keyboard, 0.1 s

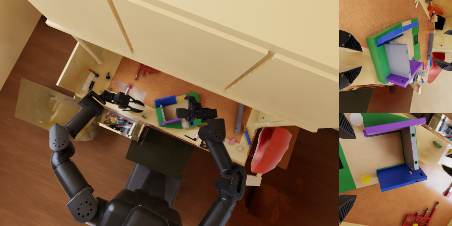R 96 986 150, -34 90 27, 1 -28 96, 93. L -173 1061 153, 84 49 -24, -22 -10 -97, 26. Camera 1126, 0 99 12, 100 0 0

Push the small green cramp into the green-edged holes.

L> a2 f1 i1 j1
